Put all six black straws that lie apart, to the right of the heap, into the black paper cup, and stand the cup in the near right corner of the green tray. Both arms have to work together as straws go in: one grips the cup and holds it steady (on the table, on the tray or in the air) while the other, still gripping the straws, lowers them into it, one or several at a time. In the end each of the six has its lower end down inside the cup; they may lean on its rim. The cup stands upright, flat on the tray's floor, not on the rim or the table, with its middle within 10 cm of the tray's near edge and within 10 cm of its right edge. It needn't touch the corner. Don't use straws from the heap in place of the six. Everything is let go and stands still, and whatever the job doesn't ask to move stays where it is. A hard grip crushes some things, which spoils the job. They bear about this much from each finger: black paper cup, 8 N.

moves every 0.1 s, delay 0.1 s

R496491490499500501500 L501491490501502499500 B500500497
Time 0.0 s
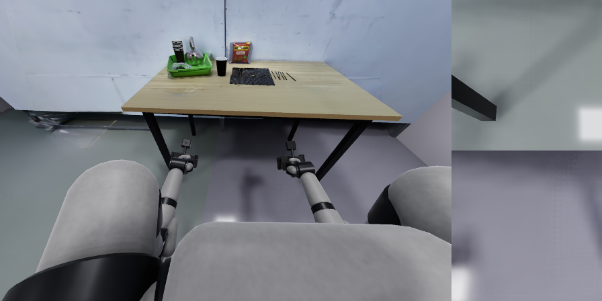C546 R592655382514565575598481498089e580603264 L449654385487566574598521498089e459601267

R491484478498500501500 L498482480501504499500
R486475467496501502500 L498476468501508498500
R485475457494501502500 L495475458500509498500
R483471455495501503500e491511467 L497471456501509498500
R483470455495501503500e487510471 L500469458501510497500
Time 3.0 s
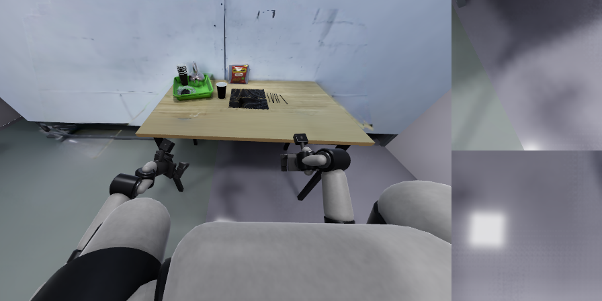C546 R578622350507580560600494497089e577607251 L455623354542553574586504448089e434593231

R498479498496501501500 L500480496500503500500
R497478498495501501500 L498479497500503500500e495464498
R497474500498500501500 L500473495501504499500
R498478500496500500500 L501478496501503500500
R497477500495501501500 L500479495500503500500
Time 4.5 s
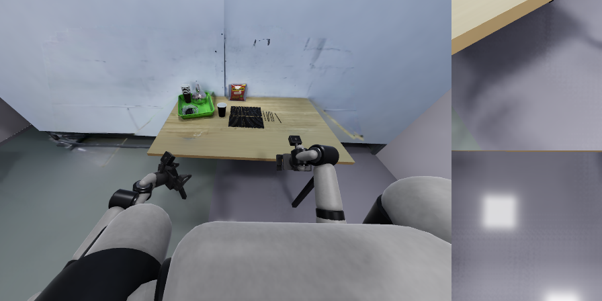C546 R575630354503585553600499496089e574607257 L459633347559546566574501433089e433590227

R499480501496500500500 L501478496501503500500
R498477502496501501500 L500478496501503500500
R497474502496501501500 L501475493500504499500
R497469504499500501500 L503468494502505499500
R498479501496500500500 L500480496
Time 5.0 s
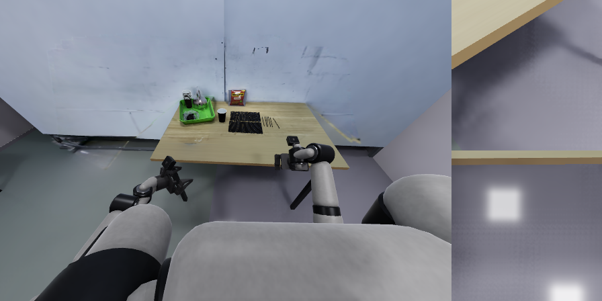C546 R575632356502586550600500495089e573607259 L461635345565543562569500428089e432591227

R499490498496500500500 L497492498
R499497497 L498497499
R500499497 L498497500
R499502497
R499503497 L498499501
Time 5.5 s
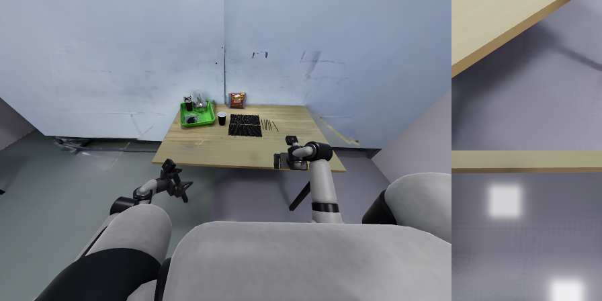C546 R574634357502587549600501495089e573606261 L461638344566543561568500427089e433590227

R500503497
R500502497
R501501498
hold
hold
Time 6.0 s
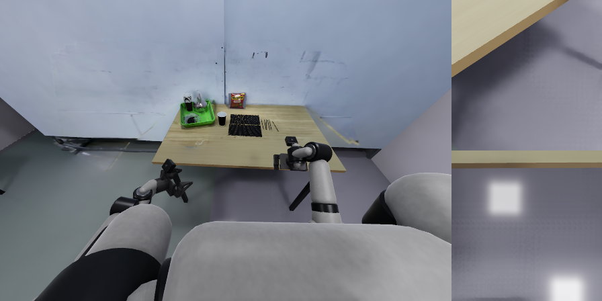C546 R574634356502588548600501495089e573606261 L460638344566543561568500427089e433590227

hold
B505500500
B510499500
B515498500
B518498500
B519497500
B519497500
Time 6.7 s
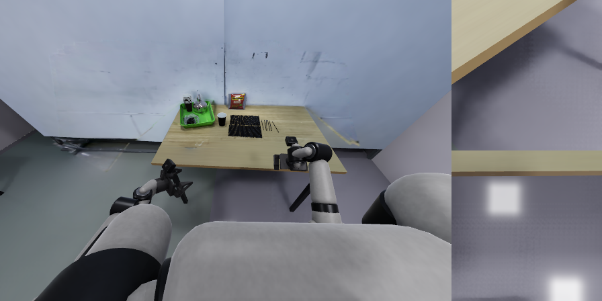C546 R574634356502588548600500495089e573606261 L460638343566543561568500427089e433590227

B519497500
B520497500
B520497500
B520497500
B520497500
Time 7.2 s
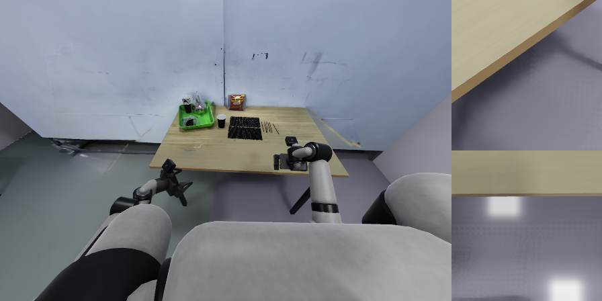C546 R574634356502588548600500495089e573606261 L460638343566543561568500427089e433590227

B519497500
B519497500
B519497500
B519497500
B519497500
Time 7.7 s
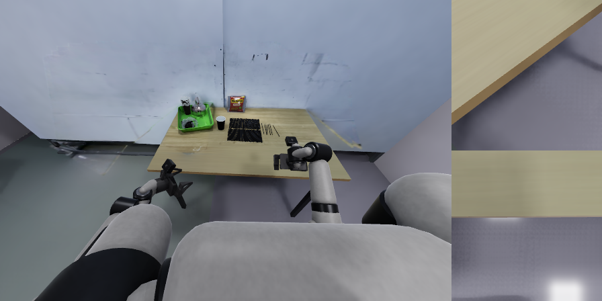C546 R574634356502588548600500495089e573606261 L460638343566543561568500427089e433590227

B520497500
B520496500
B520496500
B520496500
B519497500
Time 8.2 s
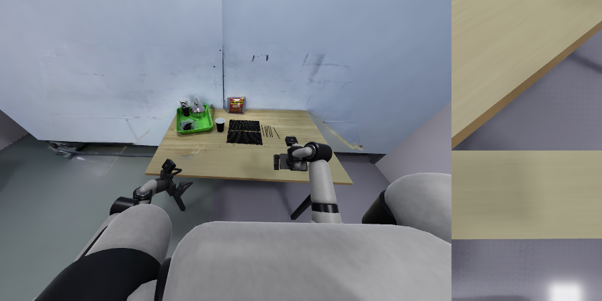C546 R574634356502588548600500495089e573606261 L460638344566543561568500427089e432590227

B519497500
B519497500
B519497500
B519497500
B520497500
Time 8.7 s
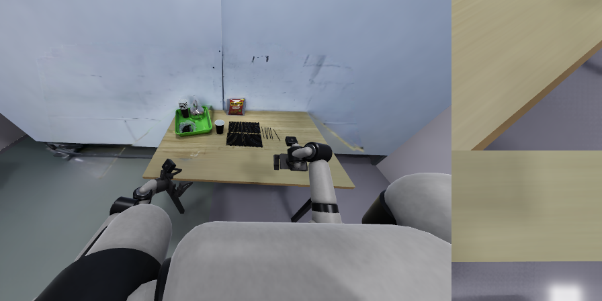C546 R574634356502588548600500495089e573606261 L460638344566543561568500427089e433590227

B520497500
B520497500
B520497500
B519497500
B519497500
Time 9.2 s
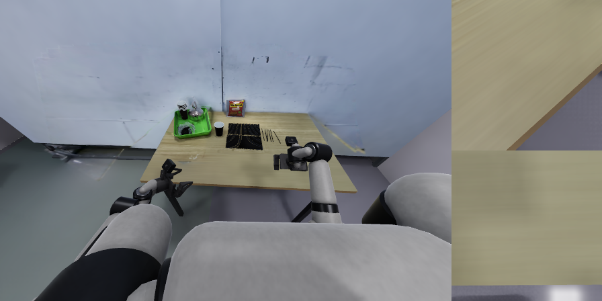C546 R574634356502588548600500495089e573606261 L460638344566543561568500427089e433590227

B519497500
B519497500
B519497500
B519497500
B519497500
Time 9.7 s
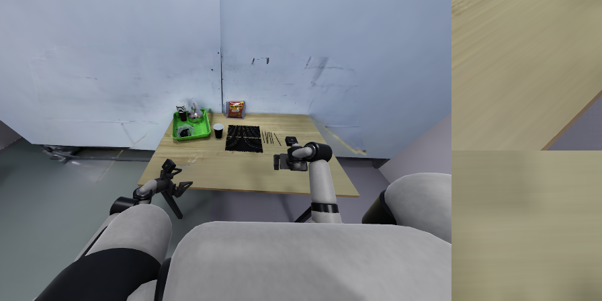C546 R574634356502588548600500495089e573606261 L460638344566543561568500427089e433590227

B520496500
B520496500
B520496500
B520497500
B519497500
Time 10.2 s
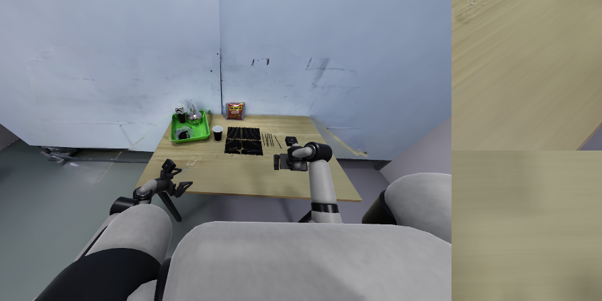C546 R574634356502588548600500495089e573606261 L460638344566543561568500427089e432590227

B519497500
B519497500
B519497500
B520497500
B520497500
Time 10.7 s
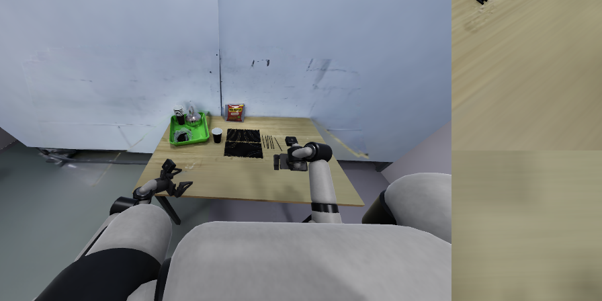C546 R574634356502588548600500495089e573606261 L460638344566543561568500427089e433590227

B520497500
B520497500
B519497500
B519497500
B519497500
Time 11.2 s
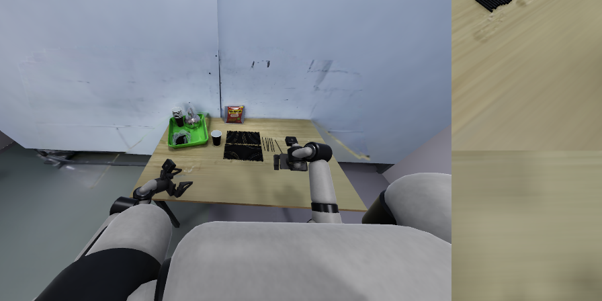C546 R574634356502588548600500495089e573606261 L460638344566543561568500427089e433590227

B519497500
B519497500
B519497500
B520496500
B520496500
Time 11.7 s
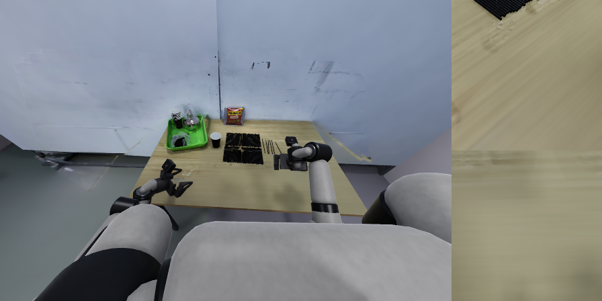C546 R574634356502588548600500495089e573606261 L460638344566543561568500427089e433590227

B520496500
B520497500
B519497500
B519497500
B519497500
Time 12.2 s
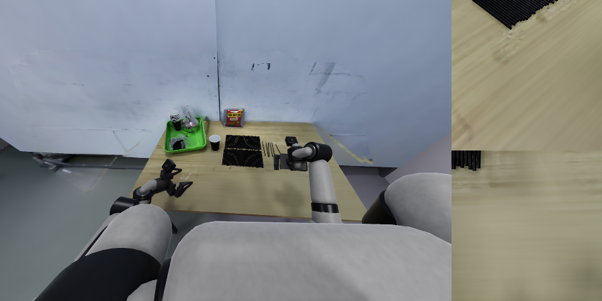C546 R574634356502588548600500495089e573606261 L460638344566543561568500427089e433590227

B519497500
B520497500
B520497500
B520497500
B519497500
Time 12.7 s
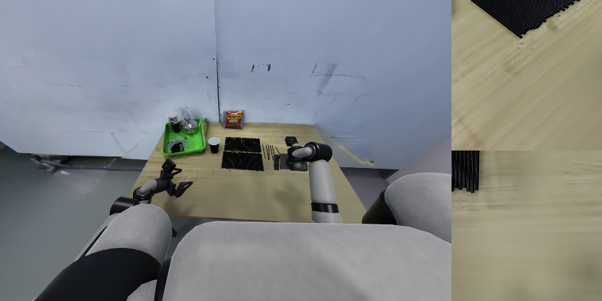C546 R574634356502588548600500495089e573606261 L460638344566543561568500427089e433590227

B519497500
B519497500
B519497500
B520497500
B520497500
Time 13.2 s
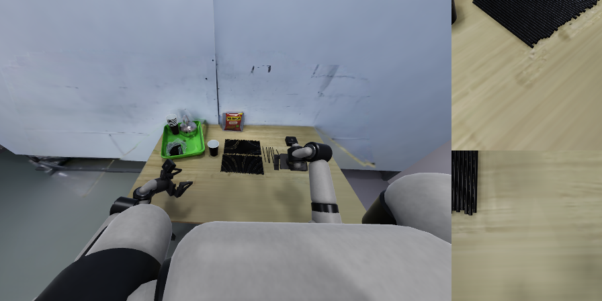C546 R574634356502588548600500495089e573606261 L460638344566543561568500427089e433590227

B520497500
B519496500
B519496500
B519497500
B519497500
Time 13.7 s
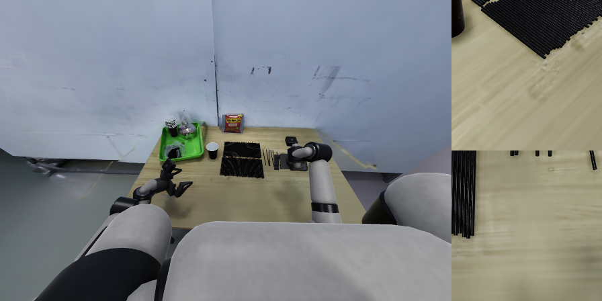C546 R574634356502588548600500495089e573606261 L460638344566543561568500427089e432590227

B519497500
B519497500
B520497500
B520497500
B520497500
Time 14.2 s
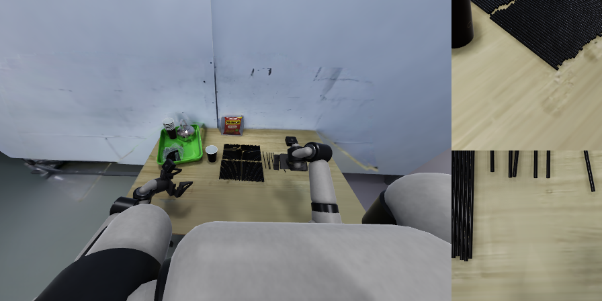C546 R574634356502588548600500495089e573606261 L460638344566543561568500427089e433590227

B520497500
B519497500
B519497500
B519497500
B519496500
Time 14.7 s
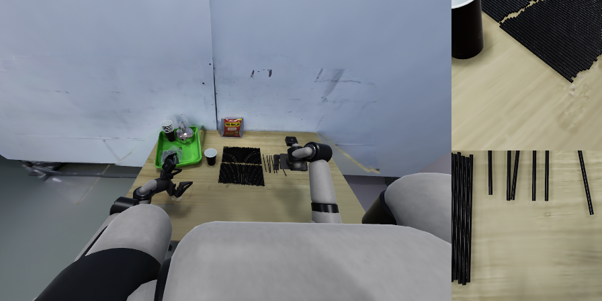C546 R574634356502588548600500495089e573606261 L460638344566543561568500427089e433590227

B520496500
B520496500
B520497500
B520497500
B519497500
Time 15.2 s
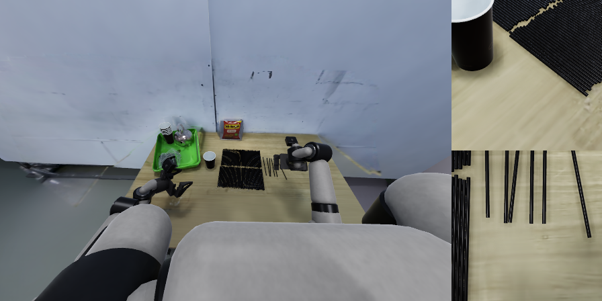C546 R574634356502588548600500495089e573606261 L460638344566543561568500427089e433590227

B519497500
B519497500
B519497500
B520497500
B520497500
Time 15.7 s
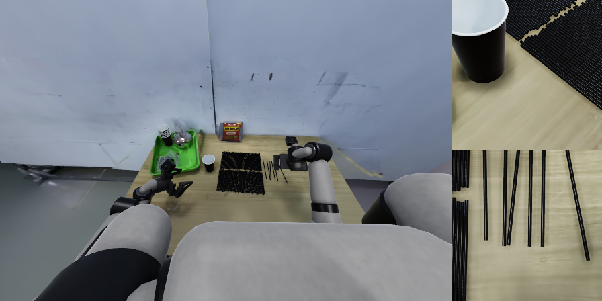C546 R574634356502588548600500495089e573606261 L460638344566543561568500427089e433590227

B520497500
B519497500
B519497500
B519497500
B519497500
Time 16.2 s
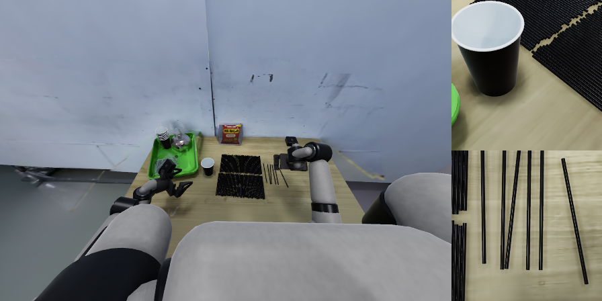C546 R574634356502588548600500495089e573606261 L460638344566543561568500427089e433590227

B520497500
B520497500
B520496500
B519496500
B519496500
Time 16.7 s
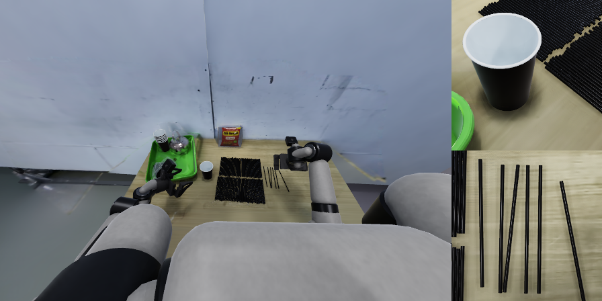C546 R574634356502588548600500495089e573606261 L460638344566543561568500427089e432590227

B519497500
B519497500
B520497500
B520497500
B520497500
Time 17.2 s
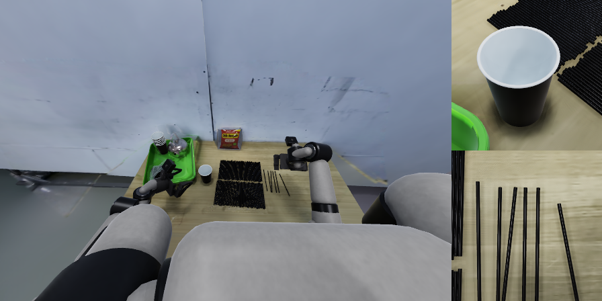C546 R574634356502588548600500495089e573606261 L460638344566543561568500427089e432590227

B519497500
B514498500
B509498500
B505499500
hold
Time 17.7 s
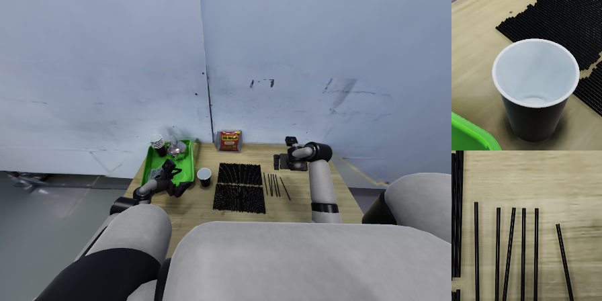C546 R574634356502588548600500495089e573606261 L460638344566543561568500427089e432590227

hold
hold
hold
R496512501496501500460 L504504501499499500500
R492526503492502500460 L507508502498498501500
R488533504490502501472 L509510502
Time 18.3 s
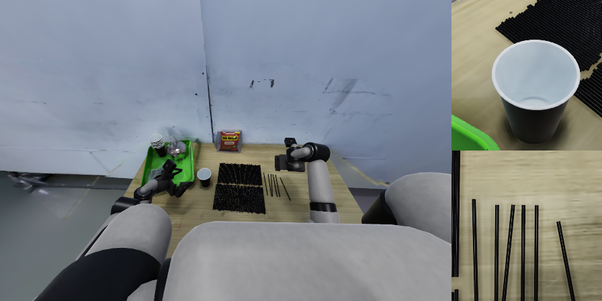C546 R573641356502591541600500494054e571605263 L462640344565544561569500427089e433591228

R489530507490502501493 L508509503498498501500
R489529508491502501500 L507509504498497501500
R488529508491502501500 L506509504499497501500
R490526506491501501500e482491521 L507509502499498501500
R492521506493501500500e482491519 L505508502498498501500
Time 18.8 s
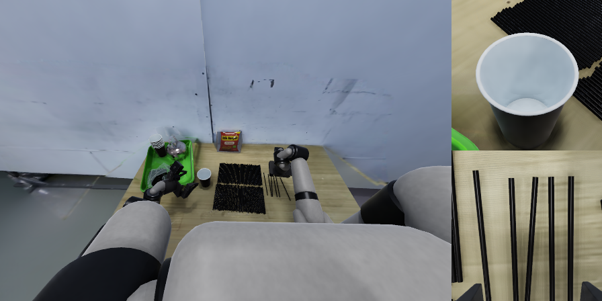C546 R569657357502597525600500491046e566603271 L466644345563546562571500429089e434592229

R490515506495501502500 L504506502
R495509505497501501500 L502503502
R500507504498502500500 L501504501499498501500
R498506505498501500500 L501504501
R497507504498501500500 L503504501
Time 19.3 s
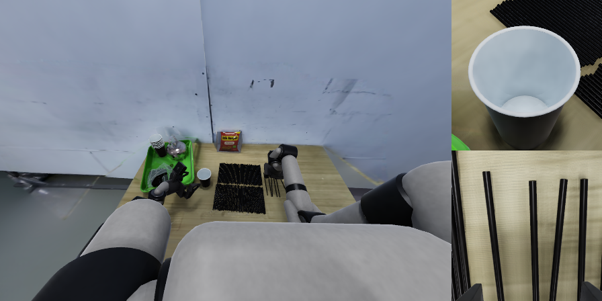C546 R565665359501599516600501490046e561600278 L467647346561548563572499431089e435593230

R499505504498501500500e489494508 L503502501
R500504503e489494508 L501502501
R496504503498501501500 L501503501499499500500
R497505502 L501503501
R499504503499501500500 L501503500499498501500
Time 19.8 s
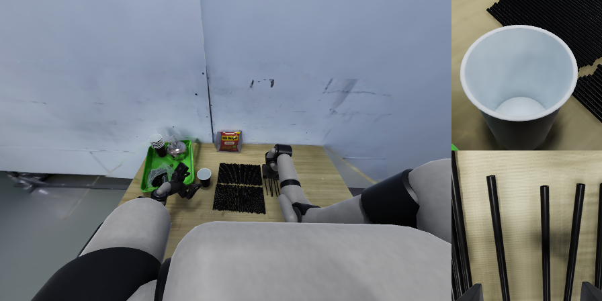C546 R564669359501599512599500489046e557597282 L469648346561548563572499431089e435594231

R500501503 L500502500
R501498503
R502497503
R503498502
R503499501
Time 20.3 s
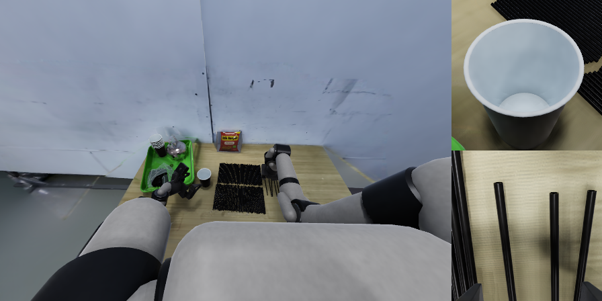C546 R563670360500599511599501489046e557596283 L468649346559550564573499432089e436594231

R503499501
R501499501
hold
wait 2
R501499500 L507503506
R502500501 L513508513
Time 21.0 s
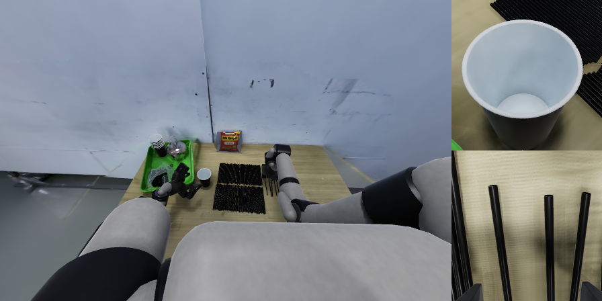C546 R564670360501599511599500488046e557596283 L469649346559550563573499432089e436594232

R502500501 L514509519
R502500501 L509507521
L508504517
R502501500 L506504513501500500491
R502502500 L504504511501500500491
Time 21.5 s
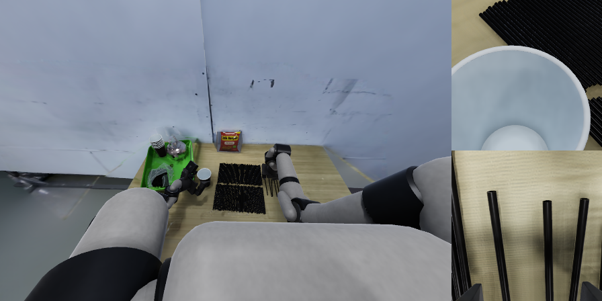C546 R564670361501599511599500488046e557595284 L477654353560550563573499432087e440597239

R502502500 L504504509
R501500501 L504502508
L502500506
R501502501 L500500504
R501506500 L499501503
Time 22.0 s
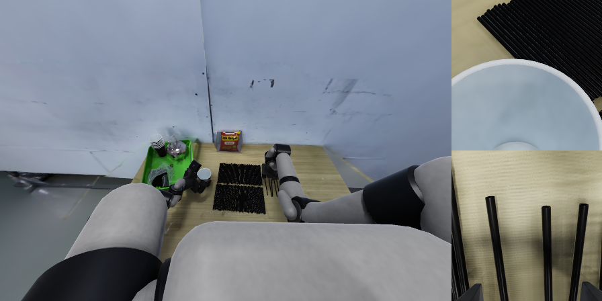C546 R564671361501599511599500488046e557595285 L479656356560550563573499432080e442599242

R500508499e495498502 L500503503
R500506499e495498501 L501503503
R497503500 L500500502
R495501499 L499498502
R496500499 L498498502
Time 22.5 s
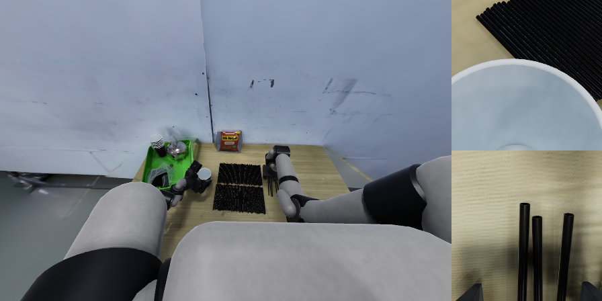C546 R566673361502599511599499488046e557594285 L480658357560550563573499432080e443599243

R497500500 L498498502
R497501499 L498499501
R496500500
R497500499
hold
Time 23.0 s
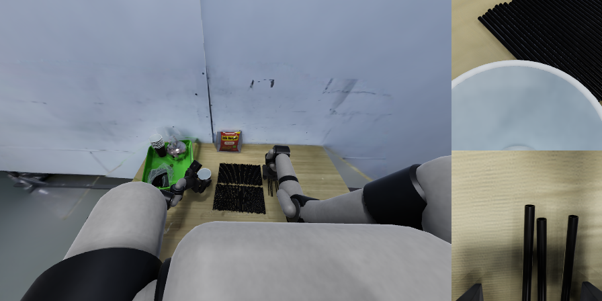C546 R566673362502599512599500488046e557594285 L479658357560549563573499432080e443599244

hold
hold
R499500499500500501463 L500499500500500500485
R499500499500500500463 L500499500500500500485
R500500499499500500477 L500499500500500500493
hold
